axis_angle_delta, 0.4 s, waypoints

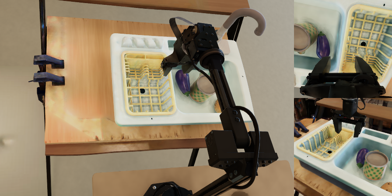R 332 -38 131, -1 2 -100, -11 99 2, 49. Camera 11 253 757, 35 -29 -89, -15 -96 25

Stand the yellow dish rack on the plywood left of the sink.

position: 2.0 5.6 -0.7; rotation: -0.14 0.04 -0.99 9.7; gripper: 5.0
